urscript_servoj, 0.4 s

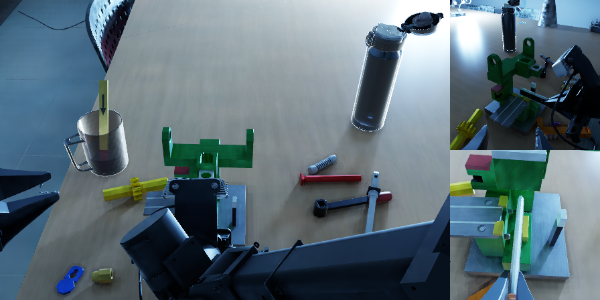R joints 54 110 65 3 46 33, 367 7 72, 87 0 -50, 0 -100 1, 6. L joints 7 73 35 21 64 20, 326 193 197, 54 -83 -12, -84 -54 -4, 34. Camera -58 -41 600, 75 3 -65, 5 -100 0
servoj([0.9497, 1.9233, 1.1339, 0.0513, 0.8087, 0.5777]) # right
rq_move(238) # right
servoj([0.1298, 1.2790, 0.6044, 0.3742, 1.1224, 0.3430]) # left
rq_move(152) # left

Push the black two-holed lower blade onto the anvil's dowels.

servoj([0.9130, 1.9922, 1.1730, 0.1070, 0.7817, 0.5392]) # right
rq_move(255) # right
